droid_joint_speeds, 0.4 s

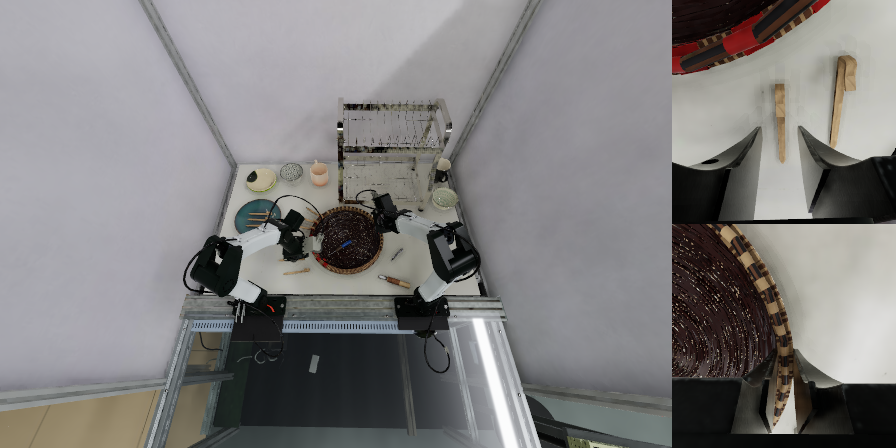R joints 25 94 51 -16 8 10, 326 -174 46, 52 9 -85, 21 -98 3, 14. L joints -28 85 43 -41 14 57, 200 189 32, 0 -27 -96, -100 -7 2, 34. Camera -190 -4 979, 50 2 -87, 1 -100 -2

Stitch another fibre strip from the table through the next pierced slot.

[0.00, 0.00, 0.00, 0.00, 0.00, 0.00, 1.00, 0.00, 0.05, -0.05, 0.10, 0.00, 0.00, 0.62]
